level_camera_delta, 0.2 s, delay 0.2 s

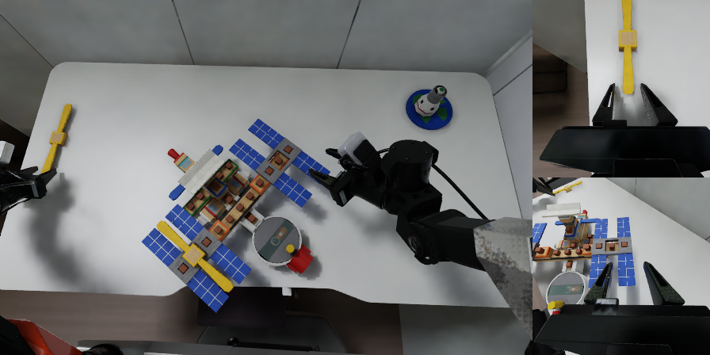R 111 554 217, -64 51 57, 67 0 75, 49. L -524 670 241, 7 71 71, 99 0 -10, 41. Camera 690, 0 95 32, 100 0 0

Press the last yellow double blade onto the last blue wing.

R501499499499499500501 L502508503500500501459
